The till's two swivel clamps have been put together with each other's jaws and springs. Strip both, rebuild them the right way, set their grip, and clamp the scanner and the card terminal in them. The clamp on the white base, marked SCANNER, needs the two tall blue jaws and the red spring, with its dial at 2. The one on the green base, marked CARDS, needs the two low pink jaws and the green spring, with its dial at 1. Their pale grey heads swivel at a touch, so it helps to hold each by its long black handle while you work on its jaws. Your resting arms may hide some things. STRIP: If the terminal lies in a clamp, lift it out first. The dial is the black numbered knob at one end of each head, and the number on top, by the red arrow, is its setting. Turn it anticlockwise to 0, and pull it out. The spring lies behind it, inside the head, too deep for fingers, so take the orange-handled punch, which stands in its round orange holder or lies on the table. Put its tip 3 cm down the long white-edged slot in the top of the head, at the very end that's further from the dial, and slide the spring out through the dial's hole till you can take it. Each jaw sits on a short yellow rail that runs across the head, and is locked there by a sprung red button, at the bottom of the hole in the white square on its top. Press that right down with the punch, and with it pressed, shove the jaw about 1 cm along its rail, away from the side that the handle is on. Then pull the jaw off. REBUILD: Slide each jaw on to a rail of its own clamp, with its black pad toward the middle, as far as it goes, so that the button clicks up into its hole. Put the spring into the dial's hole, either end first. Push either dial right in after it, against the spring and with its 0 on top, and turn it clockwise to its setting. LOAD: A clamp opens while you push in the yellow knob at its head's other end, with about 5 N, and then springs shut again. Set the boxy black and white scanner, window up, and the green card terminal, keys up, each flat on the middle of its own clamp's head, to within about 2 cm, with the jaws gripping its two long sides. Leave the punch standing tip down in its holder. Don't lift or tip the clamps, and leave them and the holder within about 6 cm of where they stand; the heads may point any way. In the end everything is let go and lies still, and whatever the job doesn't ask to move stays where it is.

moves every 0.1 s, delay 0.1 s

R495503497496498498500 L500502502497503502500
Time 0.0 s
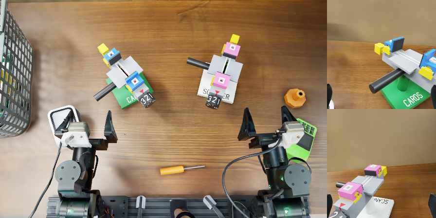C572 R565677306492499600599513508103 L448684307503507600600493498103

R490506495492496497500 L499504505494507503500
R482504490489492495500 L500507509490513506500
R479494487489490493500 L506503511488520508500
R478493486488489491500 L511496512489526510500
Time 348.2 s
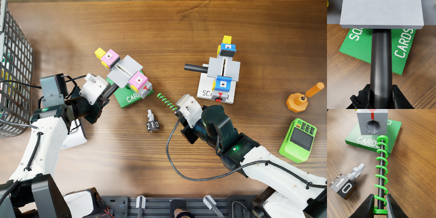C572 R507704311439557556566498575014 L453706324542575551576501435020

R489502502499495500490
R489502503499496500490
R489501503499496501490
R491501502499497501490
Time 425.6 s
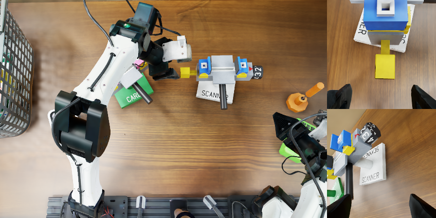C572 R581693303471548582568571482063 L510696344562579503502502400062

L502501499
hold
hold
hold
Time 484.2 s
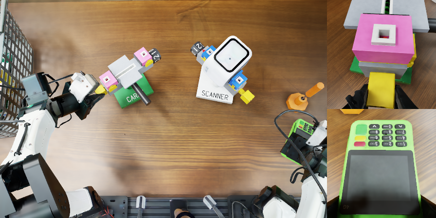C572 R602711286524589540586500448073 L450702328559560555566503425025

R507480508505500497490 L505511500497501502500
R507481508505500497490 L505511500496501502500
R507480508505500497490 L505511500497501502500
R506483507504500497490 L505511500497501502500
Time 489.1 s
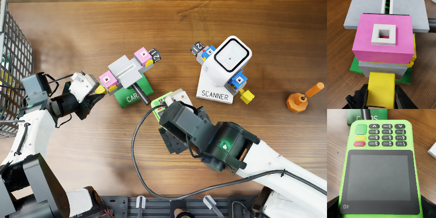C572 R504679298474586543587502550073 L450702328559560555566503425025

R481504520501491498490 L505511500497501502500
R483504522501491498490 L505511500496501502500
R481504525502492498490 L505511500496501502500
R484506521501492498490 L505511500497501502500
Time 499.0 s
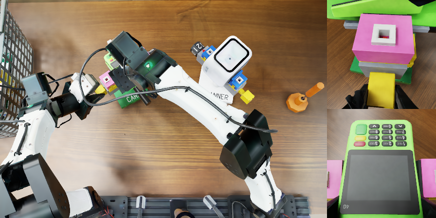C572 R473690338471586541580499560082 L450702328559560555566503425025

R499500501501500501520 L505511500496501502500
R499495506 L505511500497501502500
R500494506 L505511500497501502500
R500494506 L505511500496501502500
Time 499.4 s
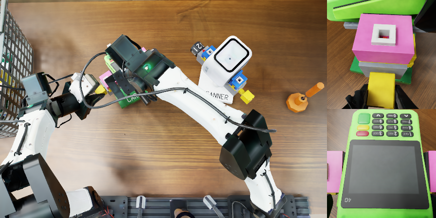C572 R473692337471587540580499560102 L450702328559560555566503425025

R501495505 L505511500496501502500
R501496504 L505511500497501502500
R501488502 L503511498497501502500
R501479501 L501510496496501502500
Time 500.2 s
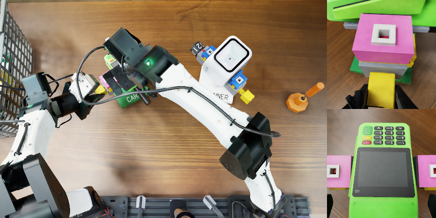C572 R473681337469586542580499560102 L450702328559560554566503425025

R497496504 L495508494498500502500
R498500503 L493507495498500503500
R497498503 L493507494498500503500
R497495504 L493506494498500503500
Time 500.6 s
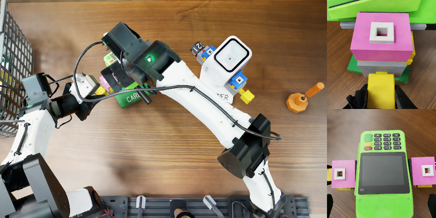C572 R473678337470586541580499560102 L450702327560560553565502424025

R497494504 L492506495499500503500
R497496503 L492506495499500503500
R497500503 L493506495499500503500
R497503503 L494506496499500503500
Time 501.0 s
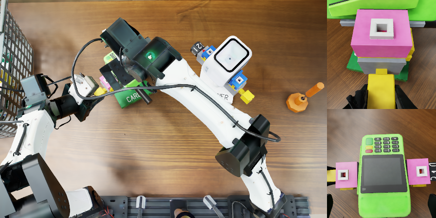C572 R473675337469586542580499560102 L450702327560560553565502424024

R497505503 L495506496499500503500
R498506503 L495506496498500503500
R498505503 L495506496498500503500
R498505502 L495505496499500503500
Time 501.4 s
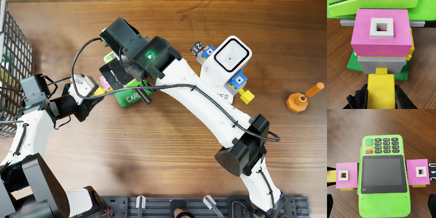C572 R473675337469586542580499560102 L450702326560560553565502424024

R498505502 L494505497499500503500
R499503501 L494506497499499503500
L494506497499500503500
L494506496498500503500
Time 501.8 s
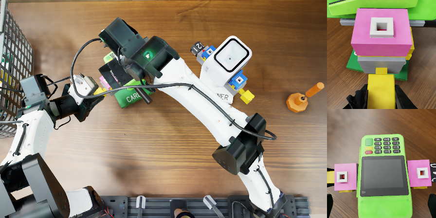C572 R472677338470586541580499560102 L450702326560560553565502424024

L494506496498500503500
L495505497499500504500
L494505497499500504500
L494505497499499503500
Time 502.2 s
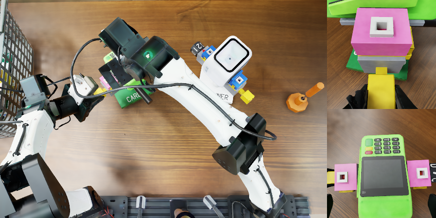C572 R472677338470586541580499560102 L450702326560560553565501424024

R510498491 L494505497499499503532
R519497482 L494506497499499503532
R530494472 L496502497500500502518
R534482468502500503500 L499498499
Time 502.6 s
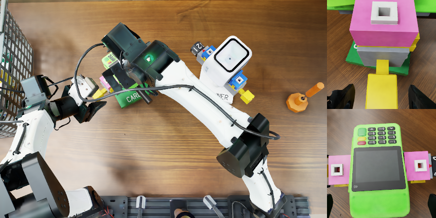C572 R478681332473588539580498560102 L449705325557564551566501425056

R535476466503500504500 L500496500
R526481475503501503500 L500496500
R526488475 L496491497
R528495473 L493486494
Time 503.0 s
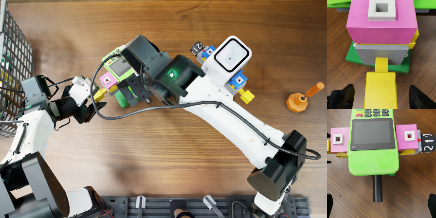C572 R487676324471587540580499561102 L448706324558565550566500425056

R535495468 L489480494
R526489476 L491477501506501501500
R526488475502501503500 L491469499508501501500
R528493472 L491462493508501501500
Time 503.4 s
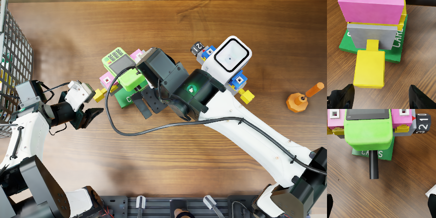C572 R494674317470586541580499561102 L446705319558566548566496425056

R533496467 L489457488509501501500
R527493472 L491456487511502502500
R521494478 L495459487511502502500
R516499482 L498463489510502503500
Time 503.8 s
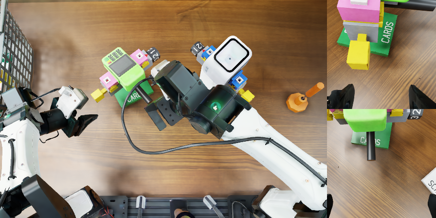C572 R502671310469585542580499560102 L445696310558566548567495426056

R514504484 L498467492510502503500
R512503486 L497471495509502502500
R509502488 L496477501508501502500
R506502490 L496479503508501502500
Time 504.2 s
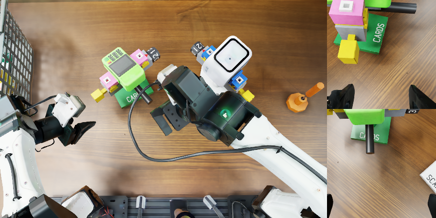C572 R505671307470586542580499560102 L445691305558566548566497425056

R505503491 L498479501507500501500
R505503492 L498479500507500501500
R505502492 L497478501508500501500
R505502493 L497479502507500501500
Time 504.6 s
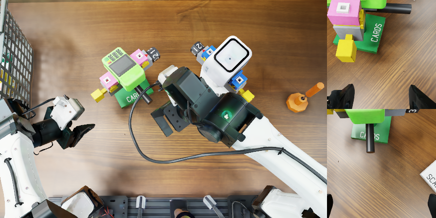C572 R505672306470586541580499560102 L445689303558565548565497424056

R503501495 L497479502507500502500
R502501497 L498480502507500502500
R502501499 L497482504507500502500
L497484506507500501500
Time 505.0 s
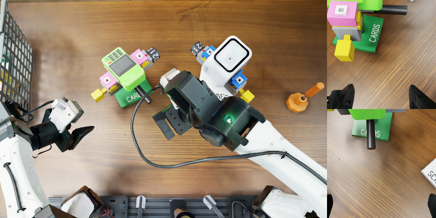C572 R506672305469586541580500560102 L445687301558565549565498424056

L497485507506500501500
L497485507506500500500
L497485507506500500500
L497486507506499500500
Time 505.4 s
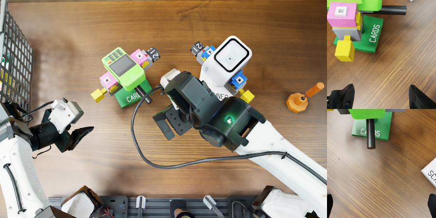C572 R506672305470586541580500560102 L445686301558565550565500424056

L498489505504500500500
L499493503
L499495502
hold
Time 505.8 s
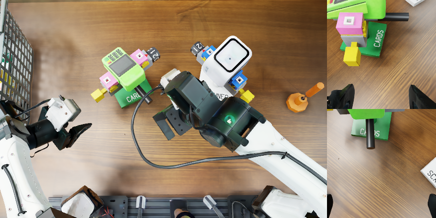C572 R506672305470586541580499560102 L444683303558563552565503424056

hold
hold
hold
hold
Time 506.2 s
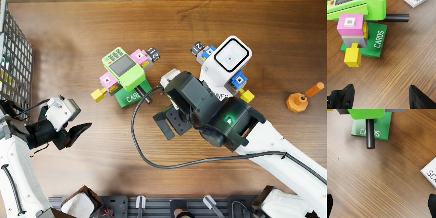C572 R506672305470586541580499560102 L444683303558563552565503424056

hold
hold
hold
hold
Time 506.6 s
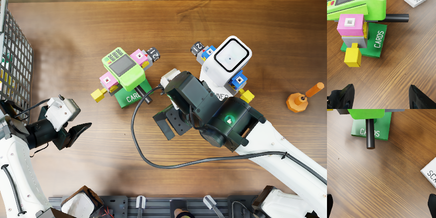C572 R506672305470586541580499560102 L444683303558563552565503424056

hold
hold
hold
hold
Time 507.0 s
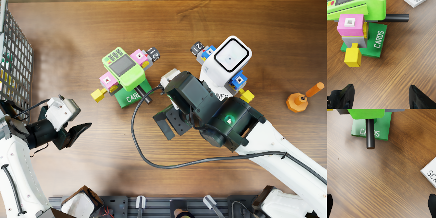C572 R506672305470586541580499560102 L444683303558563552565503424056

done
